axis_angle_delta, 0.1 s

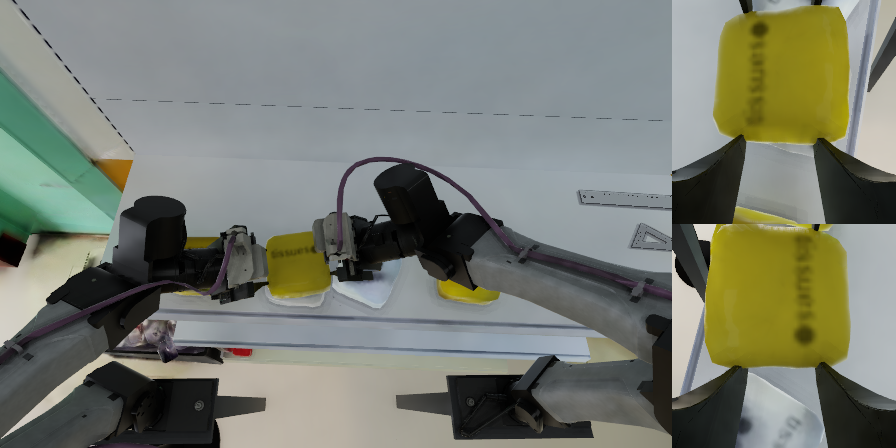R 224 8 105, 0 85 -53, 97 13 21, 51. L 206 118 113, 25 -83 -51, -96 -16 -22, 51. Camera 6 9 707, 42 -2 -91, -1 -100 1

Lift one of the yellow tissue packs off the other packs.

right position: -0.5 1.1 3.2; rotation: 0.63 0.65 0.43 1.7; gripper: 5.0
left position: -0.1 -0.5 2.5; rotation: -0.38 0.92 -0.06 1.8; gripper: 5.0
